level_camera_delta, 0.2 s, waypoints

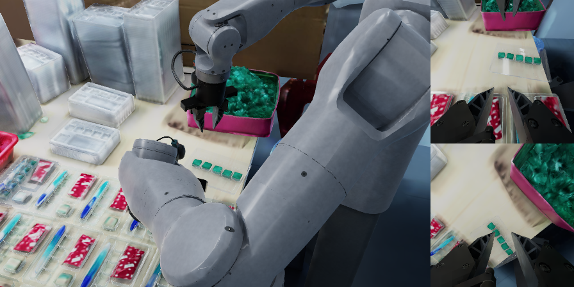R -7 660 840, -4 100 3, 85 2 52, 30. L -63 719 689, 15 78 61, 97 0 -24, 26. Camera 759, 1 65 76, 100 -2 0

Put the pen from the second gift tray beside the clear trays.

R510497514502481501501 L472494488493504503501
